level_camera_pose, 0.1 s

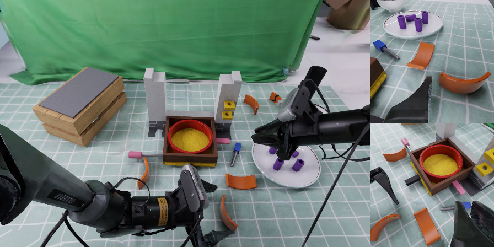R 182 383 329, -67 63 40, 51 1 86, 15. L 86 473 192, 88 42 22, 24 0 -97, 94. Camera 517, 2 73 69, 100 -3 0
R545596332433563540551501586015 L522618298588542522524500403094

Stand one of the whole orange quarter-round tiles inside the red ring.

L524619298588542521523500403094
